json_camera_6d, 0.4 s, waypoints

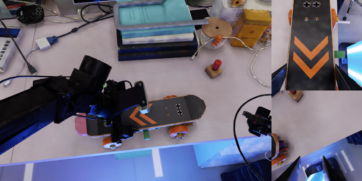R 295 82 507, -6 0 100, 91 40 6, 36. L -8 70 570, 62 30 73, 15 86 -48, 80. Camera 605, 0 -49 -87
{"right": {"position": [0.295, 0.082, 0.507], "rotation": [0.402, -0.915, 0.023, 0.913, 0.403, 0.057], "gripper": 0.036}, "left": {"position": [-0.008, 0.070, 0.570], "rotation": [0.772, -0.409, -0.487, 0.154, 0.863, -0.480], "gripper": 0.080}}

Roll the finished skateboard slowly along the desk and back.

{"right": {"position": [0.295, 0.082, 0.507], "rotation": [0.402, -0.915, 0.024, 0.914, 0.402, 0.058], "gripper": 0.036}, "left": {"position": [-0.012, 0.073, 0.572], "rotation": [0.782, -0.411, -0.469, 0.160, 0.859, -0.486], "gripper": 0.039}}
